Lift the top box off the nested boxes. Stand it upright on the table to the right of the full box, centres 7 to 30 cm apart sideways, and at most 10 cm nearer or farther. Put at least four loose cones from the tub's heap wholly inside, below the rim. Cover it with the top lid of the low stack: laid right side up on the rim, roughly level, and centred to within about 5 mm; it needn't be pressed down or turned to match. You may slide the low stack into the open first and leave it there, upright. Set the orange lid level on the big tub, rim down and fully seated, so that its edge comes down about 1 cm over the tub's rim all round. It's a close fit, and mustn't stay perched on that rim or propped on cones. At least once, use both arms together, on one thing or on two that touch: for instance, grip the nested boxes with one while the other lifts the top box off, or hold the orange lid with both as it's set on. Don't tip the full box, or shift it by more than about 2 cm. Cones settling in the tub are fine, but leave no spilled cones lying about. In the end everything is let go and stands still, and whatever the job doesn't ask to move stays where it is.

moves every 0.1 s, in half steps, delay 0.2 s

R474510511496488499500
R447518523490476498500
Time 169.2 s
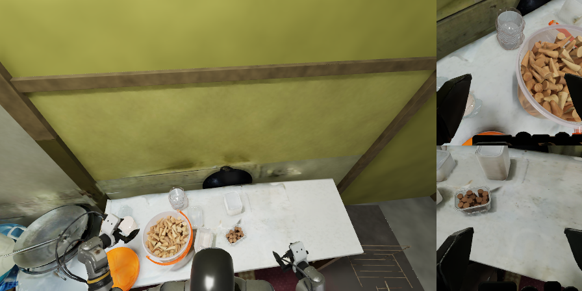C549 R570731314466559573592505538082e569728250 L417713329540558571588496453082e420704264

R404530535486456497492
R375536540482444499492
R355538538483436503490e530492583
R348536531483436505494e521492595
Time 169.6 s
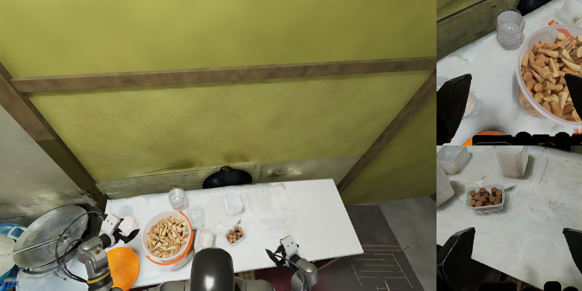C549 R560734319456563564585506553077e571728256 L417713329540558571588496453082e420704264

R342536518484436507491
R343532514487438506493
R344532506490440498490
R345530502491442494493
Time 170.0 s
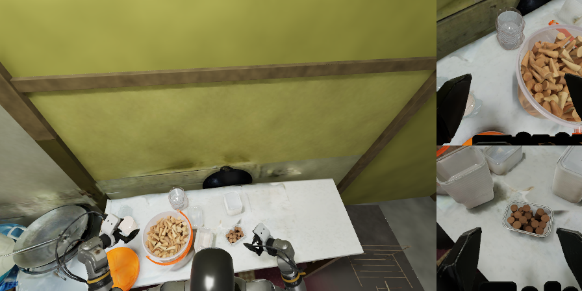C549 R534739326435565540559510580066e573728274 L417713329540558571588496453082e420704264

R348530498497444485490
R352534499500448478493
R367536502506454469492
R381534505509460463495
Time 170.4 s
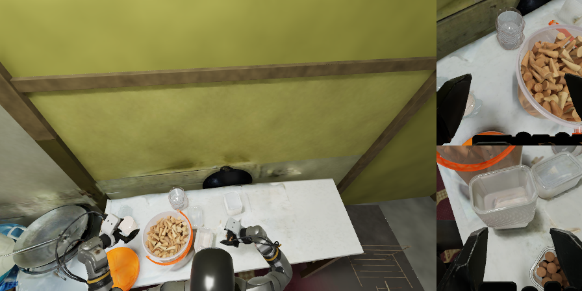C549 R505742328427567514528510595054e564728295 L417713329540558571588496453082e420704264

R414530504508472467495
R440526507507482473500
R472514509505492485500
R486500508505496493500
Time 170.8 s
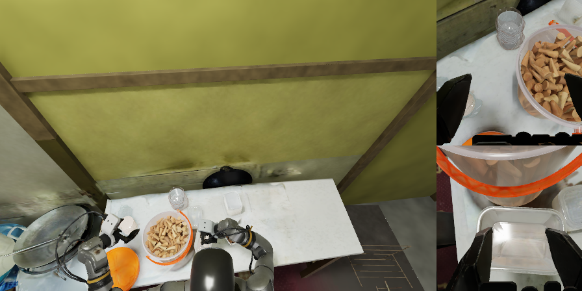C549 R485747328439579501506503600047e548722310 L417713329540558571588496453082e420704264

R495492507
R493488505
R493488505
R493486505
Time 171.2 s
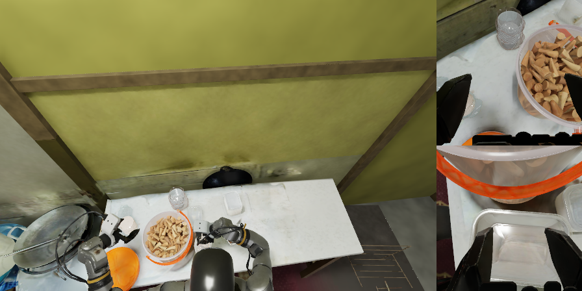C549 R484749329444583500504503600046e545721312 L417713329540558571588496453082e420704264

R493488503
R495492503
R498496502
hold
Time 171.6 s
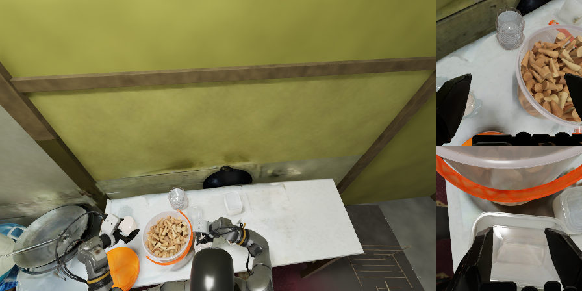C549 R483748329444583501503501600046e544720313 L417713329540558571588496453082e420704264

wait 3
R502522500
R504544499
R505558497
R504558501
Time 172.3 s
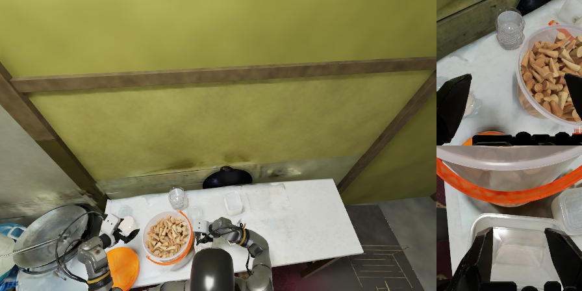C549 R483749329443582501504501600046e545721312 L417713329540558571588496453082e420704264

R502554502
R502552500
R502534498
R500516498
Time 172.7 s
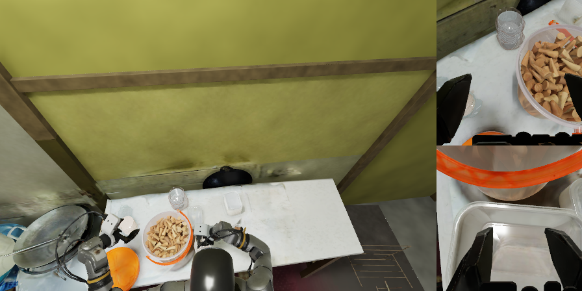C549 R483759329443582502504501600046e546726309 L417713329540558571588496453082e420704264

R500506498500500500527
R500506498498500500527
R501504496498500500516
R501504496498500500515
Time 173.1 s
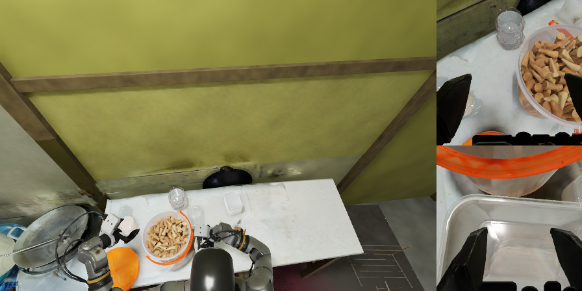C549 R483761329443582502504500600057e547727308 L417713329540558571588496453082e420704264

R501504496498500498515
R501504496498500498515
R502504498498500498515
R502504498498500500515
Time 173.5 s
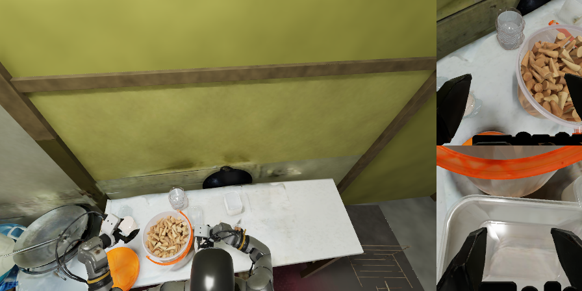C549 R483761329443582502504500600057e547727308 L417713329540558571588496453082e420704264

R502504498498500500515
R500502498500500500515
R502504498500500500515
R502504498498500500515
R502502498498500500515
R502504498498500498515
R502470498498500498515
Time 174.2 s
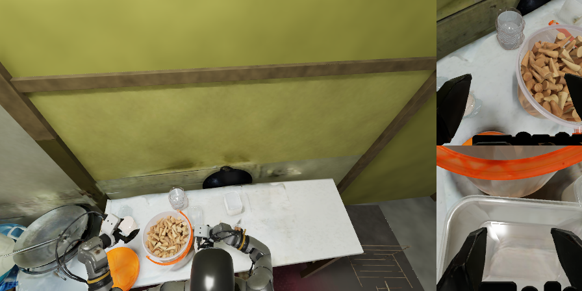C549 R483761329443582502504500600057e546727308 L417713329540558571588496453082e420704264

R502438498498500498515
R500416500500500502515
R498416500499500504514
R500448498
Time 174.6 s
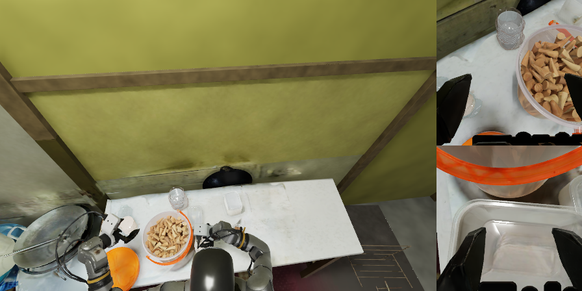C549 R484756329444583502504500600065e546725310 L417713329540558571588496453082e420704264

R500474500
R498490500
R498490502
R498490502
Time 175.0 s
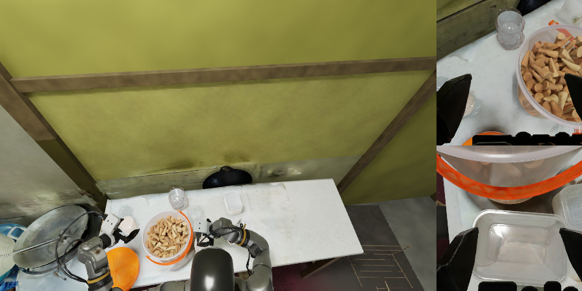C549 R484749329444583502504501600073e545721312 L417713329540558571588496453082e420704264

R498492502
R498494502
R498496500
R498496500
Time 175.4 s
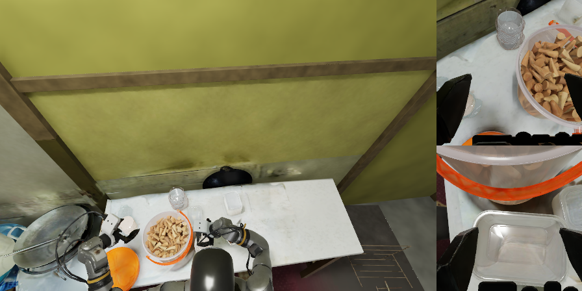C549 R484748329444583501504501600073e545721312 L417713329540558571588496453082e420704264

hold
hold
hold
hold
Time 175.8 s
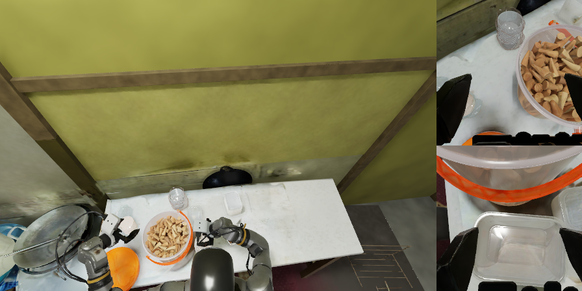C549 R483748329443582502504501600073e544721313 L417713329540558571588496453082e420704264

R504514503499508492479
R506526503499514484479
R508540503499516484481
R507546505501512486492
R507550507501508492495
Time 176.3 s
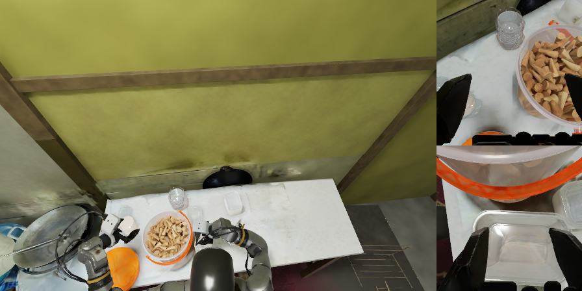C549 R483750329447585503508502600052e543721312 L417713329540558571588496453082e420704264

R503550505
R500546502
R498544502
R498528502
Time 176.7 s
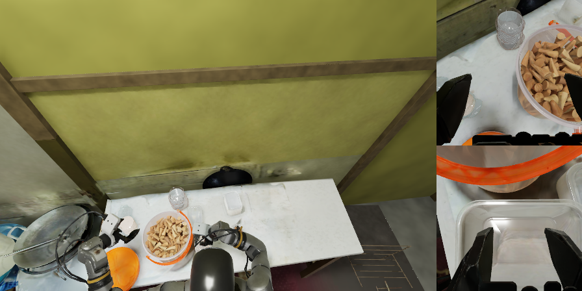C549 R485758329451587504513502599046e542725310 L417713329540558571588496453082e420704264

R498514502
R498504502502498500528
R500504500502500500528
R498504500502498500517
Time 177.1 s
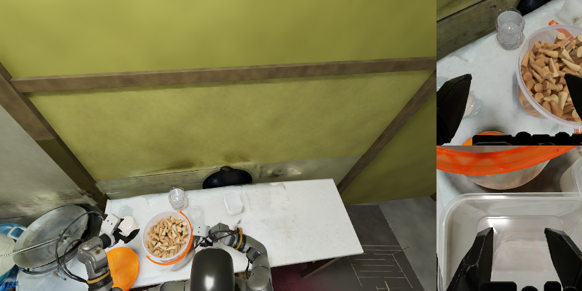C549 R485762330451587505513502599051e543726309 L417713329540558571588496453082e420704264

R498504500502500498515
R500504498500500498515
R502504500500500498515
R502504500500500498515
